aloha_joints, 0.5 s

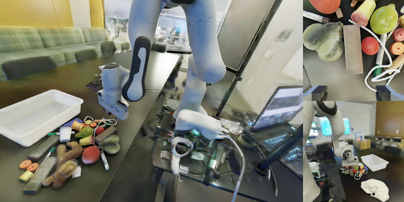R joints 19 25 4 -147 -10 172 7, 389 179 124, -1 0 -100, 94 -35 -1, 59. Camera 99 640 587, 16 -83 -54, -95 -28 14
[0.325, 0.440, 0.068, -2.569, -0.167, 3.000, 0.128, 0.76]

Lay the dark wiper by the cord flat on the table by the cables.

[0.358, 0.548, 0.045, -2.499, -0.217, 3.042, 0.089, 0.76]
